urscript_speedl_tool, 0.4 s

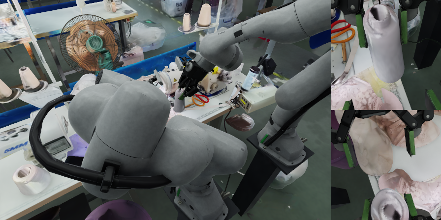R 67 645 749, -55 82 -18, -31 0 95, 40. L 1 678 727, 71 64 28, 37 -1 -93, 82. Camera 877, 0 70 71, 100 0 0

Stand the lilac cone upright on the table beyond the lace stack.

speedl(in_tool([-0.001, 0.001, 0.000, 0.00, 0.00, 0.00]), a=5) # right
rq_move(253) # right
speedl(in_tool([0.015, 0.005, 0.051, 0.00, -0.01, 0.00]), a=5) # left
rq_move(17) # left
